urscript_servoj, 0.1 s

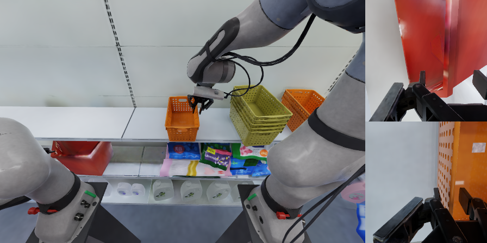R joints 14 5 15 -139 15 145 15, 423 -115 116, -5 18 -98, -1 98 18, 33. L joints -39 -71 138 -153 12 194 14, 255 689 -90, 75 -1 -66, -66 -1 -75, 68. Camera -208 -53 638, 73 2 -69, 2 -100 -1
servoj([0.2405, 0.0801, 0.2543, -2.4279, 0.2685, 2.5305, 0.2668]) # right
rq_move(158) # right
servoj([-0.6727, -1.2407, 2.4030, -2.6737, 0.2177, 3.3775, 0.2402]) # left
rq_move(57) # left

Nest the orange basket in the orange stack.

servoj([0.2430, 0.0683, 0.2535, -2.4333, 0.2594, 2.5238, 0.2861]) # right
rq_move(255) # right
rq_move(58) # left
